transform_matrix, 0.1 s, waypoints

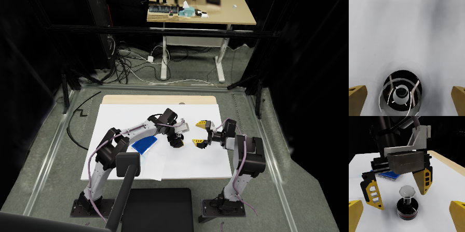R 354 -189 119, 24 97 -9, 97 -24 -2, 93. L 370 -103 52, 11 -59 -80, -97 -22 3, 93. Camera -125 -44 989, 56 -3 -83, 0 -100 3
right matrix: 0.040 0.970 0.240 0.354 0.082 -0.242 0.967 -0.189 0.996 -0.019 -0.089 0.119; gripper: 0.093
left matrix: 0.197 -0.974 0.109 0.370 -0.773 -0.223 -0.594 -0.103 0.603 0.032 -0.797 0.052; gripper: 0.093

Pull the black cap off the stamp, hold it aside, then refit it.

right matrix: 0.038 0.971 0.237 0.354 0.086 -0.240 0.967 -0.189 0.996 -0.017 -0.092 0.118; gripper: 0.094
left matrix: 0.174 -0.976 0.134 0.365 -0.756 -0.219 -0.616 -0.070 0.631 0.006 -0.776 0.108; gripper: 0.094
